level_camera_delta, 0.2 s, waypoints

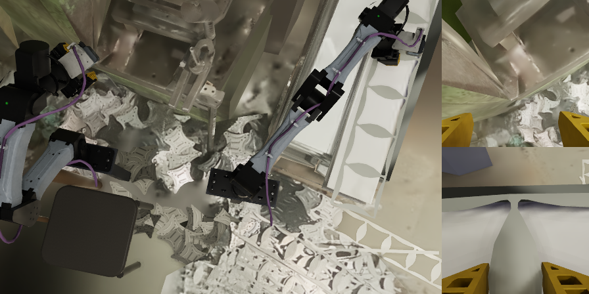R 524 1171 486, 68 72 -16, -32 10 -94, 36. L -351 1001 391, 30 72 63, 60 36 -71, 63. Camera 1969, 0 98 17, 100 0 0

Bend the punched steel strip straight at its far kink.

R503494498500505495464 L500499501500501499501
